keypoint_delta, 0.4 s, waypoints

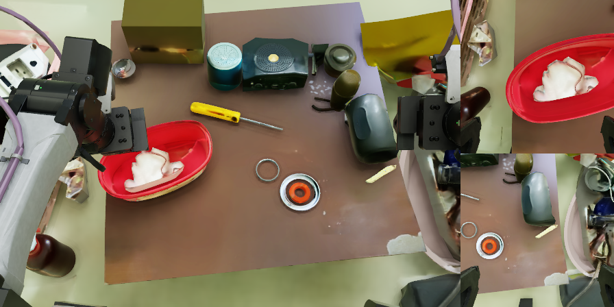R 287 551 290, 1 89 46, 100 -1 0, 90. L -199 673 317, -3 96 27, 99 -2 16, 90. Camera 852, 0 92 40, 100 -1 0

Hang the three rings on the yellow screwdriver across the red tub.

L547587542486508491497502448
